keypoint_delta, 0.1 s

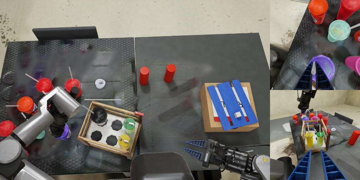R 214 992 158, -88 34 34, 36 1 93, 23. L -394 1096 241, -44 86 -26, -41 7 91, 5. Camera 1308, -1 92 38, 100 1 0

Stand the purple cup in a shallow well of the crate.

R500500500498500496502500504 L514454501497500521485502528
